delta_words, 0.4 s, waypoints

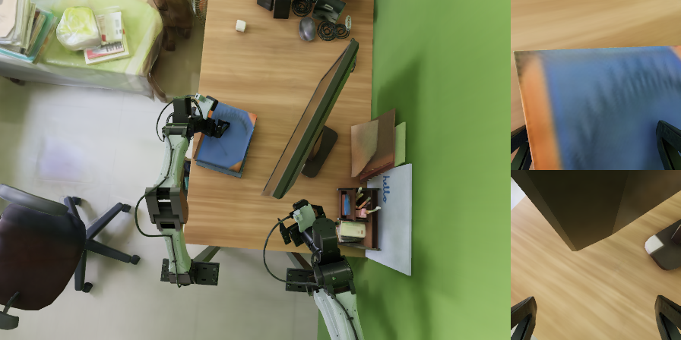R 122 906 -21, -38 73 57, 87 7 49, 97. L -144 1057 330, 55 74 39, 80 -34 -49, 98. Camera 1111, 0 99 13, 100 0 0

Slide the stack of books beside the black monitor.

R right 0 tipaway 0 open 1 L right 3 up 4 cw 1 tipright 1 open 1
